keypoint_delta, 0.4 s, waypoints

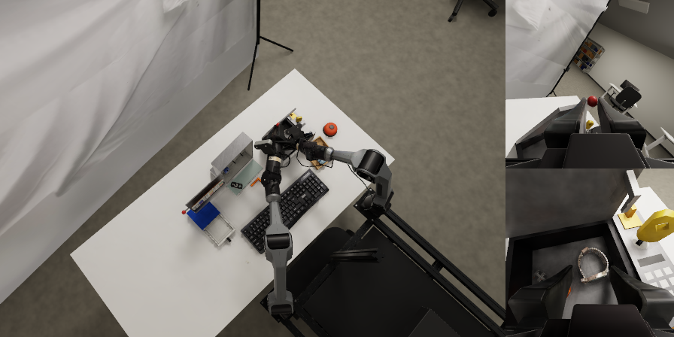R 165 1358 551, -29 76 58, 89 -1 46, 56. L 94 1174 518, 15 1 99, 79 -60 -11, 17. Camera 1434, -1 96 28, 100 1 0

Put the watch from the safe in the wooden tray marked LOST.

R495505511491497499499500503 L502503502499501500507495500
